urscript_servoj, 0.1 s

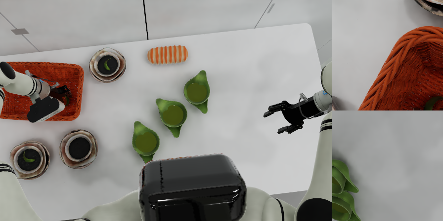R joints 70 77 -100 58 -107 -99 -213, 219 -319 177, -16 60 -79, -74 -59 -30, 59. L joints -51 -83 -15 -25 47 -53 177, 396 332 36, 8 -19 -98, -36 91 -20, 27. Camera 98 12 1032, 21 -2 -98, -10 -99 0
servoj([1.2225, 1.3514, -1.7471, 1.0185, -1.8676, -1.7194, -3.7219]) # right
rq_move(2) # right
servoj([-0.8962, -1.4548, -0.2552, -0.4411, 0.8200, -0.9324, 3.0964]) # left
rq_move(139) # left

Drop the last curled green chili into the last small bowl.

rq_move(0) # right
servoj([-0.8870, -1.5063, -0.2690, -0.3688, 0.8101, -0.9421, 3.1373]) # left
rq_move(209) # left
